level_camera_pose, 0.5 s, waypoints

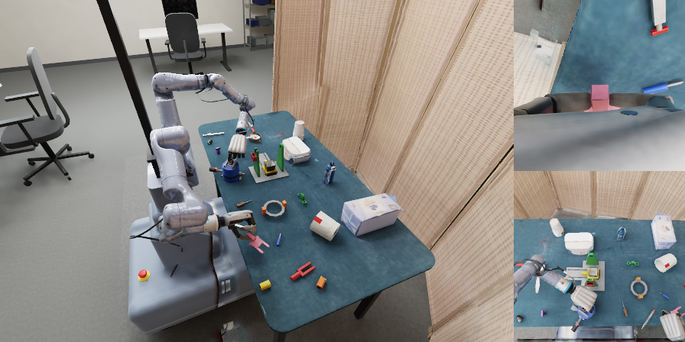R -32 806 551, 35 87 -35, 70 0 72, 15, tips -6 111 104, -24 129 132, -28 82 82, -48 88 81, -64 89 70. L -137 767 994, -26 96 3, -17 -2 -99, 29, tips -17 106 108, -2 131 135, 8 89 66, 27 85 67, 45 85 61. Camera 873, -1 65 76, 100 1 0
R492702388535587465570500572015t500500500i500500500m500500500r500500500l500500500 L466692499474596503483498401029t500500500i500500500m500500500r500500500l500500500

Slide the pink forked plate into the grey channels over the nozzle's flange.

R492702388536587465570500572000 L468685501471595493508495400036
